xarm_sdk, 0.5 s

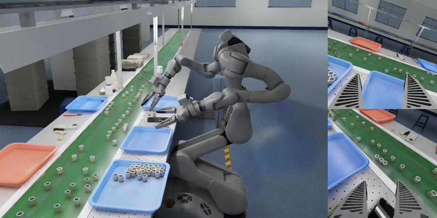R 497 -144 122, 51 40 -76, 72 -68 13, 81. L 356 259 201, 94 0 -35, 11 -94 31, 118. Camera 108 1776 819, 13 -93 -34, -99 -14 0
right.set_servo_cartesian([497.5, -144.0, 121.9, 170.6, -39.3, 52.4])
right.set_gripper_position(574)
left.set_servo_cartesian([356.3, 259.1, 200.5, 138.4, -62.0, 44.9])
left.set_gripper_position(839)

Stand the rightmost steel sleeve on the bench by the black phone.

right.set_servo_cartesian([569.9, -113.7, 109.4, 173.6, -28.1, 68.3])
right.set_gripper_position(445)
